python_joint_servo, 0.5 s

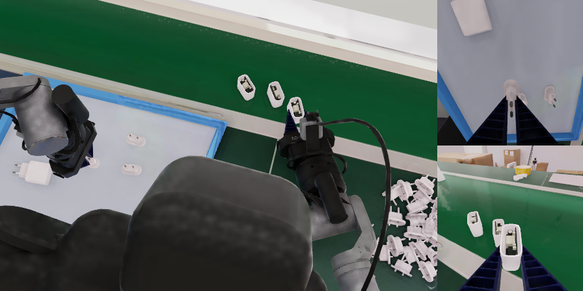R joints -7 -23 28 -89 -12 7 -83, 463 -100 61, 85 42 -32, 45 -90 0, 26. L joints -30 89 -54 -127 69 61 -46, 229 309 94, 0 0 -100, 99 -12 0, 12. Camera 34 -34 1167, 27 7 -96, 26 -97 0
right.servo_j([-0.123, -0.403, 0.482, -1.555, -0.206, 0.125, -1.443])
right.gripper.move(0.026)
left.servo_j([-0.530, 1.552, -0.949, -2.217, 1.200, 1.062, -0.797])
left.gripper.move(0.012)

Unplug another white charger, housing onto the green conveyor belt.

right.servo_j([-0.338, -0.366, 0.537, -1.135, -0.257, -0.083, -1.402])
right.gripper.move(0.001)
left.servo_j([-0.424, 1.368, -0.955, -2.049, 1.047, 1.043, -0.771])
left.gripper.move(0.000)
